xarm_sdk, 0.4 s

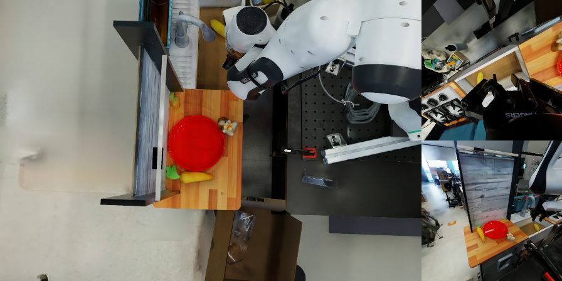R 499 -149 91, 6 -7 -100, 44 90 -4, 45. Camera 547 225 1275, 1 -9 -100, -100 -7 0
arm.set_servo_cartesian([499.0, -149.4, 90.7, -177.8, 4.9, 154.1])
arm.set_gripper_position(438)

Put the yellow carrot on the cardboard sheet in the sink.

arm.set_servo_cartesian([497.2, -88.4, 101.2, -178.0, 6.0, 159.2])
arm.set_gripper_position(430)
